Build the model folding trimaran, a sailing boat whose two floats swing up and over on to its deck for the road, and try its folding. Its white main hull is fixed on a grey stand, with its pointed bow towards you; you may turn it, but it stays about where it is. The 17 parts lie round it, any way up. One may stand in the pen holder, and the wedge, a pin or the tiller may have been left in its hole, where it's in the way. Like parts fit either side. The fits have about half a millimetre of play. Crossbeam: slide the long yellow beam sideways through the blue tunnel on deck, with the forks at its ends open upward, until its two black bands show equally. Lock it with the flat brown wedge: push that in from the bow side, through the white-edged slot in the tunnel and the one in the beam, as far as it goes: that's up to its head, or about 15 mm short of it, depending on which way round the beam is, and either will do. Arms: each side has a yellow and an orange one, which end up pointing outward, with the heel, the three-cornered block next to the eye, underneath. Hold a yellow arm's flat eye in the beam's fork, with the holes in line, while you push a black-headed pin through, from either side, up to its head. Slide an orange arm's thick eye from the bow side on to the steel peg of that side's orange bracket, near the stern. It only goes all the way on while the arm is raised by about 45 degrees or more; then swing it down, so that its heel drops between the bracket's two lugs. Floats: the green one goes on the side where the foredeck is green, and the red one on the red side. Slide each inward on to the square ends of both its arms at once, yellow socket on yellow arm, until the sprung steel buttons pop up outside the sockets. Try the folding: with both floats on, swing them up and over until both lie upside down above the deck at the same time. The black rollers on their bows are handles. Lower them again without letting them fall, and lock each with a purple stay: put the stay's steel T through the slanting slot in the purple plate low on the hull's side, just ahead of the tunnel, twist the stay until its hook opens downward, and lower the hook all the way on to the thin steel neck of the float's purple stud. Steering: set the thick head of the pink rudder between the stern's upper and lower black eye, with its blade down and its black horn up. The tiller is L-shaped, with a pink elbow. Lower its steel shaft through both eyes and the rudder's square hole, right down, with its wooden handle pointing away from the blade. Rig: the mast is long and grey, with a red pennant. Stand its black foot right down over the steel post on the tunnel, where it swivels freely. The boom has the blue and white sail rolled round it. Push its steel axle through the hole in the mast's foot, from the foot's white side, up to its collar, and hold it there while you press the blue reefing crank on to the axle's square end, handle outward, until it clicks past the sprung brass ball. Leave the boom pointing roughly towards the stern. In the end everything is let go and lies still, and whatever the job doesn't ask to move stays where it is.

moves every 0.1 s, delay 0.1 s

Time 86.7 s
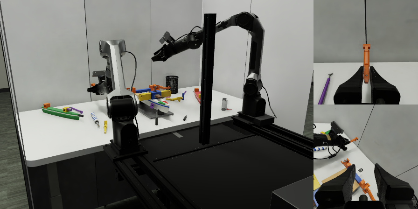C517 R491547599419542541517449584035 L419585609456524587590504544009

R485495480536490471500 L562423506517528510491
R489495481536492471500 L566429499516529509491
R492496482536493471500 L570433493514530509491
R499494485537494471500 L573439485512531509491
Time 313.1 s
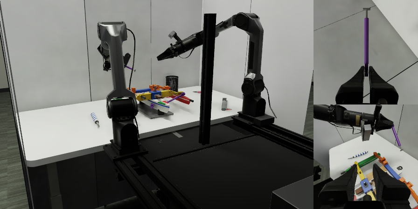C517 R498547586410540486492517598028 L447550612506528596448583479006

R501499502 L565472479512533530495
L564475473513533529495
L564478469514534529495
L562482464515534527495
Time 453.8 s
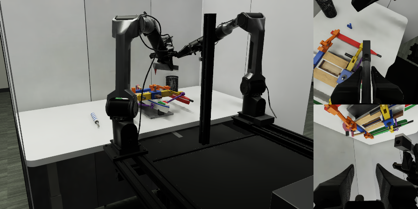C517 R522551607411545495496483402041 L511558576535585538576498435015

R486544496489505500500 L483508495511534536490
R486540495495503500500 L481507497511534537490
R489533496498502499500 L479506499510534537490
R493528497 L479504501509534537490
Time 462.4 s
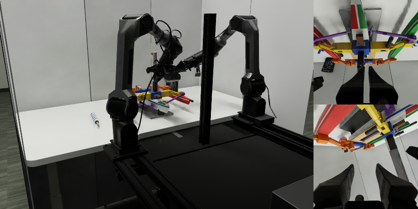C517 R516567605411545495492473404041 L495576566469577556411498454001

L481542468490499492500
L484535469491498492505
L486524479494498493505
L487517488496498494500
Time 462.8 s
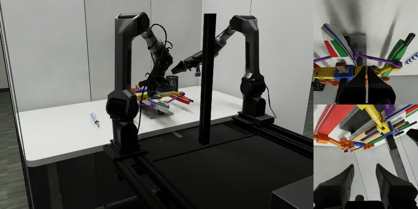C517 R516567605411545495492473404041 L488590556474585546412498453001

L491507499499499496500
L494500505
L497497505
L499496503
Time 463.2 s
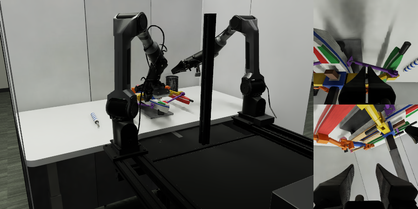C517 R516567605411545495492473404041 L485593556476586545413500451001

L501496502
L501496501
L501496501
L501496501
L501496502
L501496501
L501496501
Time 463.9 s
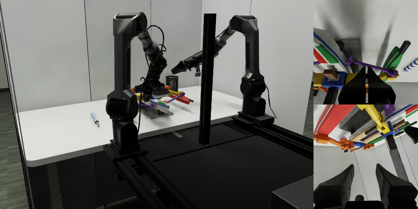C517 R516567605411545495492473404041 L485593556476586544413500451001

L501496501
L501497501
L501496502
L501496502
L501497501
L501497501
L501497501
L500497501
L500497501
L501497501
L501497501
L500497501
L500497501
L500497501
L500497501
L500497501
L501497502
L501497503
L499497504
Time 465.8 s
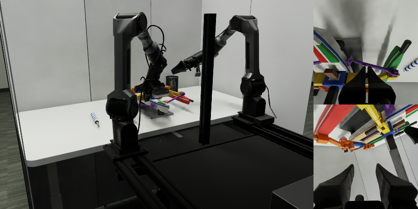C517 R516567605411545495492473404041 L485592556476586545412501452001

L497498505
L497499505
L498500505
L499501503
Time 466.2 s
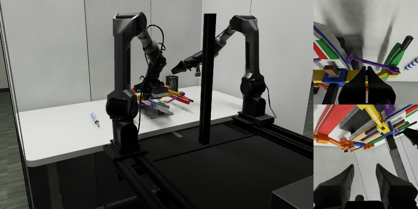C517 R516567605411545495492473404041 L484591558476586545413501451001

L500501502
L500501502
L500501502
L500501502
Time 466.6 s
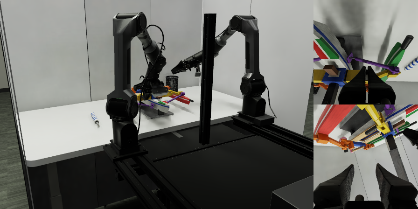C517 R516567605411545495492473404041 L484591558476586545413501452001

L500501502
L500501502
L500501502
hold
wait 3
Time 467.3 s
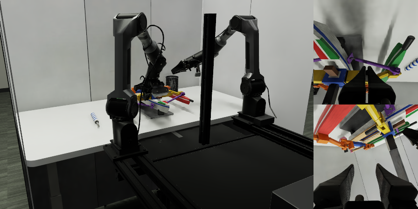C517 R516567605411545495492473404041 L485592558476586545413501452001

hold
L499500501
L499500503
L498500503
L498499504
L497499505
L497499504
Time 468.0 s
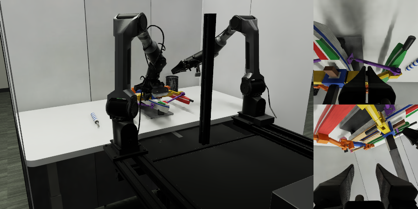C517 R516567605411545495492473404041 L485592558477587544412501452001

L497498504
L498498504
L498498504
L498498504
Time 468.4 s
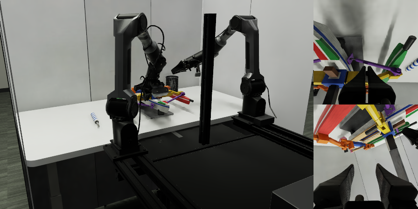C517 R516567605411545495492473404041 L485592558477587544412501452001

L497498504
L497498503
L500500500500500500500
hold
L500500499
hold
R500504502505499498500 L502499496
R499508504509498496500 L504499492
R499516509520495490500 L506491487
R499524512529493486500 L508484483
R499526518538490482500 L498479482500489497540
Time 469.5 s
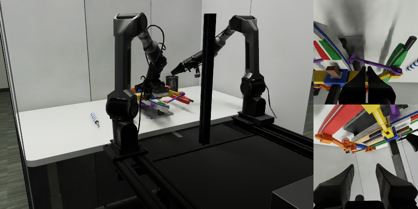C517 R516572606415553499494489401041 L487590558478586546412502453001

R499524522542488481500 L486478482499477493540
R500520526544486480500 L474484487499464489534
R500516527544485480500 L467490492500457486515
R503513529544485479500 L463495494501454485505
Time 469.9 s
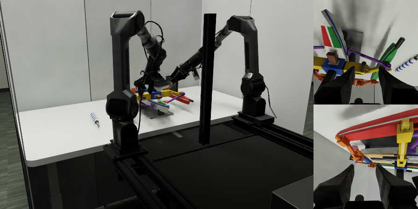C517 R516580612427567514512533406041 L481584556474588539430511429048

R506512530544485478500 L463497493501453485500
R510512531543484477500 L465499492501453486500
R514513531542484475500 L467501491501453486500
R518514529541483473500 L468504490500453486500
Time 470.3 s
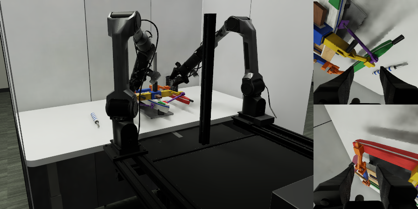C517 R518585620439572533538564433041 L467582557470591529477522405049

R521514527539483471500 L469505489500452485500
R523513526538483469500 L471507489500452486500
R525511525537483468500 L472509489500452486500
R525508522536482467500 L473511489501453486500
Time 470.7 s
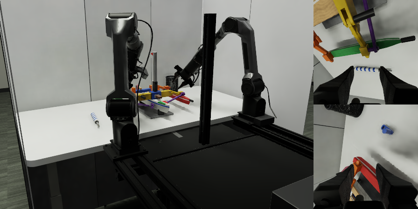C517 R526591627456571554572564474041 L454584556473595516537525410049

R525506521536481466500 L474512488501453486500
R523502519535481466500 L475514488501452487500
R520499517535480466500 L476515488501452487500
R515496515534480467500 L476517488501452488500
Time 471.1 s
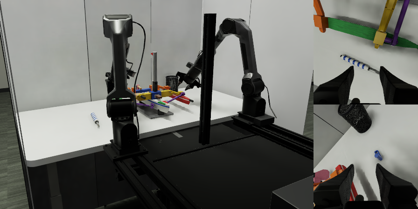C517 R533594632466565568591541506041 L444587554479597508575521437049

R511495513533480468500 L476518488501452488500
R504502512527483474500 L476519488501452488500
R499510512521487480500 L476518488501452488500
R496513510513492489500 L476518488501453489500
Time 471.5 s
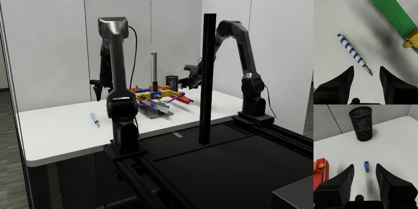C517 R537597635470554579595506531041 L433593550488599501598512485049

R495512507508495495500 L477517488501454490500
R495504505505497499500 L483523491501462491500
R496497504504498501500 L488528494501470493500
R496493504504499501500 L496527498501482496500
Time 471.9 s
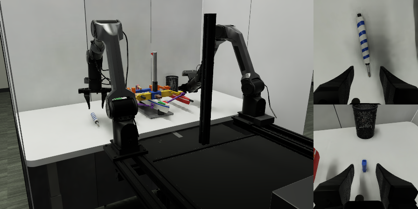C517 R536602636470553580594500535041 L424600546496600499596504529049

R497493504504499501500 L502524498500491497500
R497493504503499501500 L506515498499496498500
R497493504503499501500 L507508497499497498500
R497494504503499501500 L507504497499498498500
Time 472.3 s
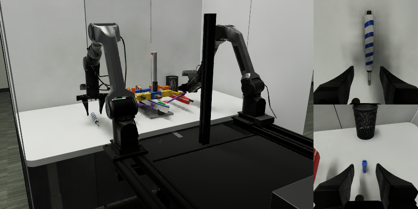C517 R536602636470552580594500535041 L423605546497600499594503535049

R497494504503499501500 L507503497
R497493504503499501500 L507503497
R497493504503499501500 L507503497
R497493504503499501500 L507503497
R497493504503499501500 L506502497
R497493504503499501500 L505501498
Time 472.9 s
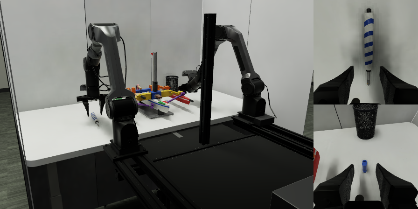C517 R536602636470552580593499536041 L424606545498600498593502536049

R498493503503499501500 L503500500
R498495503 L502500500
R499496502 L502500501
R499497502 L502500501
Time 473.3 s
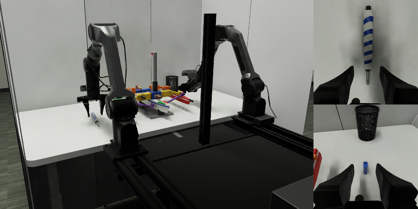C517 R535601637469550580593499537041 L424606545499600498593502536049

R499497502 L502499500
R500498502 L502499500
R500498502 L502500500
R500498502 L502500500
R500497502 L502499501
R500498502 L502499501
R500498502 L502499501
R500498501 L502499500
R500498501 L502499501
R500498501 L502499500
R500498501
R500498501
R499503504 L501502501
R497508508 L501505501
R496515511 L501512501
R497519513 L501518502501499500500
R497518511 L501520501
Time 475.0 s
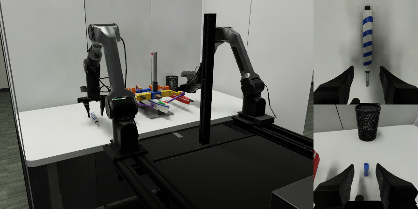C517 R534604639468550581593499537041 L425609546499600498593502536049

R498515510 L501519501
R499509507500500501460 L501516501
R500504504500501501460 L501513501
R500501502500501500474 L501508501500500500460
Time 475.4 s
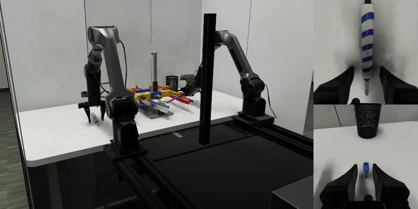C517 R533608641468550581593500537010 L425615546499600499593502537042

R500500502500500500491 L501504500500500500460
R501501501500500500491 L501502500500500500465
R501501501500501500491 L501501500500500500482
L501501500500500500482
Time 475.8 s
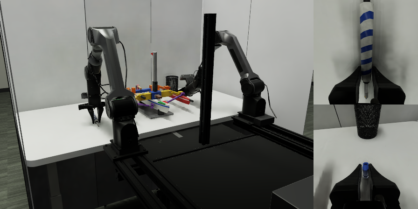C517 R533608641468550581593500537010 L425615546499600499593502537018

L501501500500500500482
hold
hold
hold
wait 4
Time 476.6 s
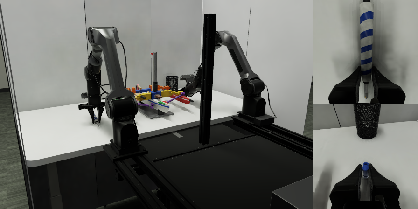C517 R534608641468550581593500536010 L425615546499600499593502537018

R501500496499499499491 L500494499499501500490
R503500493 L500488499
R506496487497500498491 L505471510501500497490
R509491481497500498491 L508455523504499495490
R508480478498499498491 L516447545511497491490
R505473476499497499491 L524447560516497488490
R492457478505492499491 L531449565519498486490
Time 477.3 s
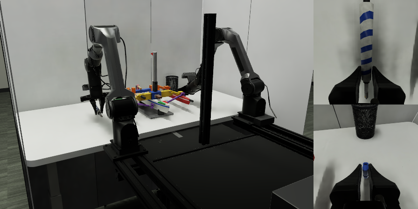C517 R536602637469550581593500536010 L429603559506599509591491541018

R481445480510488499491 L534449565520499485490
R472435480515484499491 L537454558518500484490
R469430480517482498491 L539456553517501483490
R469429477519481498491 L549459550515503479490
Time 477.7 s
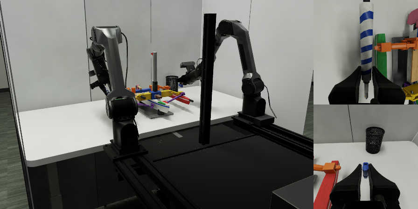C517 R529581633458537583588495548010 L440588580521593531586467539019

R469428475521481497491 L557461550515505475490
R472427472523482498491 L568471545511507469490
R474425470524483498491 L575479540508508465490
R477423467525484499491 L574486530505508465490
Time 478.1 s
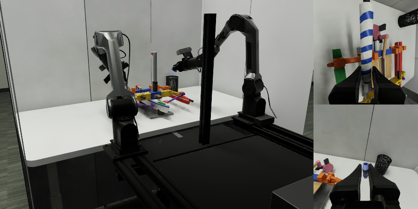C517 R519558625442518580577481560010 L460581597548577542572438531019

R480421464526485499491 L569488524504508466490
R483423460527486499491 L554488513504507473490
R485425456528486498491 L541486505504506480490
R486428451530486497491 L524486497504504489490
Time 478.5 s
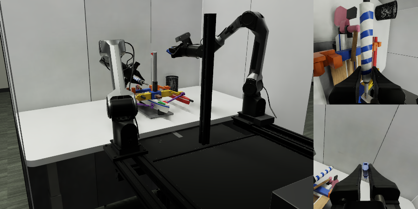C517 R513533615430496572567463564010 L480581603572557541549418528019

R487430447531487497491 L514489492504504494490
R486436441533487496491 L507491493503503498490
R485441437535487495491 L503487496504503499490
R482450431538487493491 L501485499504503500490
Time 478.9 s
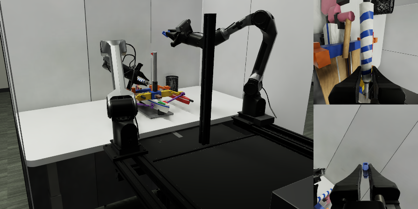C517 R507510595418475552554436554010 L484582601575553540545415528019

R479457427540487492491 L501485499505502500490
R478481428541487488491 L501485499504502500490
R478503431541489485491 L500486499504503500490
R482535445536491480491 L500486500504502500490
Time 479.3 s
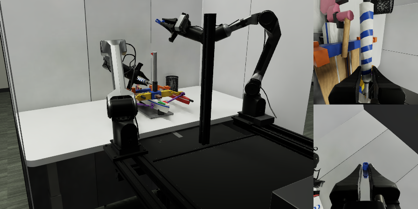C517 R500503575410468529540414531010 L484582601575553540545415528019

R486560458531493477491 L500486500504502500490
R492579473524495474491 L500486500504502500490
R497587481518496474491 L500486500504502500490
R504588486514496474491 L500486500504502500490
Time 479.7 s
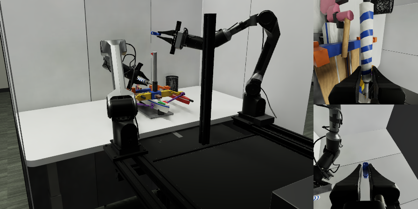C517 R498524565402486515515401505010 L484581601575553540545415528019

R509586488512496475491 L500487499504502500490
R514585489511494476491 L500490499503502500490
R518586491511494476491 L500494499
R518580497510494479491 L500497499
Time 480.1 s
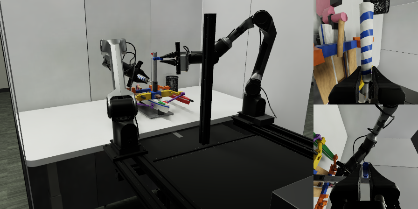C517 R501551561401511509488401492010 L484579601575552541546415525019

R517574501508495482491 L499498499
R510556509505496489491 L499498499
R504541514502498495491 L500498499
R501526513 L500498499
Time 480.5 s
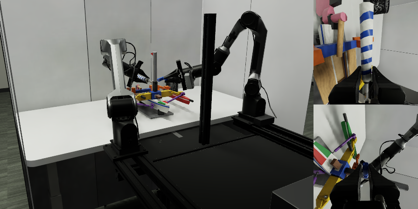C517 R505571564403525507474405485010 L484579601575552541546415525019

R501518509 L499498499
R502510504 L499498499
R502505501 L499498499
R502503499 L500498499
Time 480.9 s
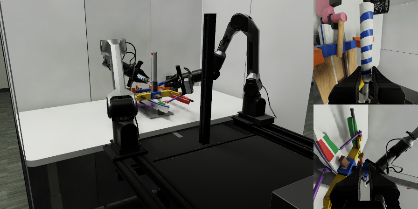C517 R505574566403525507474404485010 L484579601575552541546415525019

R502503499 L500498499
R502503499 L499498500
R502503499 L499498500
R502503499
R502503499
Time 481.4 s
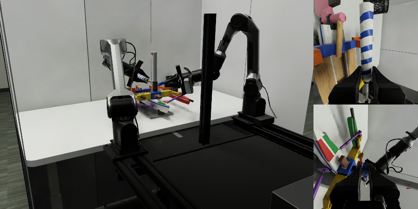C517 R505574566403525507475404485010 L484578601575552541546415525019

R502503499
R502503499
R502503499
R502503499
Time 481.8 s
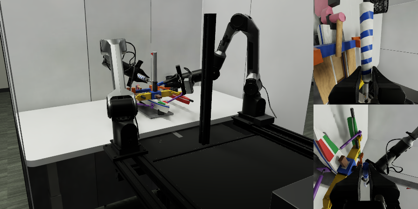C517 R505574566403525507475405485010 L484578601575552540546414524019

R502503499
R501502499
R501502499
R501502499
R501502499
R501502499
R501502499
R501502499
R501502499
R501502499
R501502499
R501502499
hold
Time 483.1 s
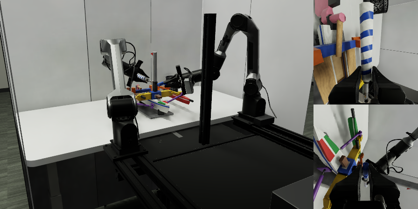C517 R505575566403525506474405485010 L484578601575552540546414524019

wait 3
L501500499
hold
L502500497
L502500495
L503500495
L503499496
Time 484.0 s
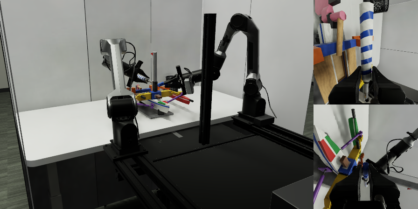C517 R505575566403525506474405485010 L484579600576552540546414524019

L502499498
L502499499
hold
hold
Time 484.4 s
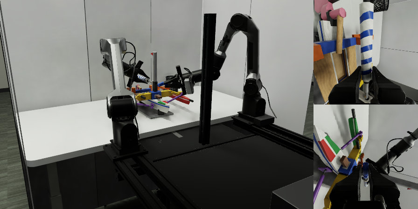C517 R505575566403525506474405485010 L485579600576552540546414524019

hold
hold
hold
hold
hold
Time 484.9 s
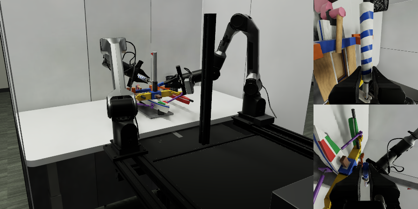C517 R505575566403525506474405485010 L485578600576552540546414524019

hold
hold
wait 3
L502500498
L503500497
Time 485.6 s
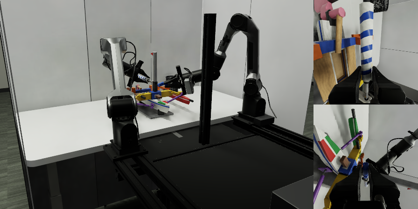C517 R505575566403525506474405485010 L485578599575552540546414524019

L504500496
L504500495
L504500493
L504500492
